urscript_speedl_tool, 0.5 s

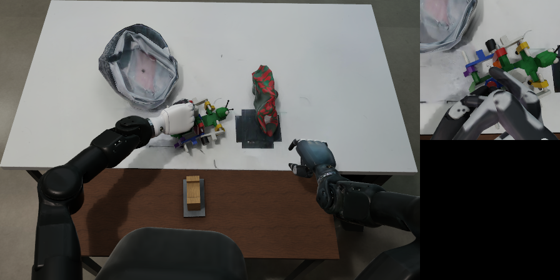R 222 914 458, -73 63 25, 3 -34 94, 35, tips -74 86 152, -81 140 162, -83 101 130, -110 121 131, -96 103 84. L -77 961 629, 1 88 47, 100 0 -3, 0, tips 64 106 151, 67 133 155, 74 111 130, 101 133 132, 88 112 84. Camera 1102, 1 87 49, 100 -1 0

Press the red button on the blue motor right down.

speedl(in_tool([0.000, 0.000, 0.000, 0.00, 0.00, 0.00]), a=5) # right
rq_move(129) # right
set_thumb([0.000, 0.000, 0.000]) # right
set_index([0.000, 0.000, 0.000]) # right
set_middle([0.000, 0.000, 0.000]) # right
set_ring([0.000, 0.000, 0.000]) # right
set_little([0.000, 0.000, 0.000]) # right
speedl(in_tool([-0.003, 0.001, 0.009, 0.00, 0.00, 0.00]), a=5) # left
rq_move(255) # left
set_thumb([0.000, 0.000, 0.000]) # left
set_index([0.000, 0.000, 0.000]) # left
set_middle([0.000, 0.000, 0.000]) # left
set_ring([0.000, 0.000, 0.000]) # left
set_little([0.000, 0.000, 0.000]) # left
